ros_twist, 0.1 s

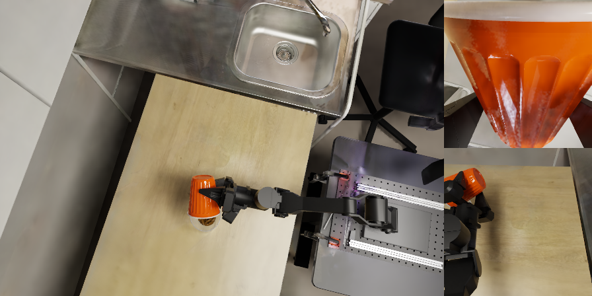R 636 58 221, 100 3 8, -8 35 93, 77. Camera 560 159 1186, 5 -23 -97, -97 -23 0

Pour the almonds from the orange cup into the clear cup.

twist: {linear: {x: 0.011, y: -0.051, z: 0.044}, angular: {x: 0.71, y: 0.20, z: -0.04}}
gripper: {position: 0.075}
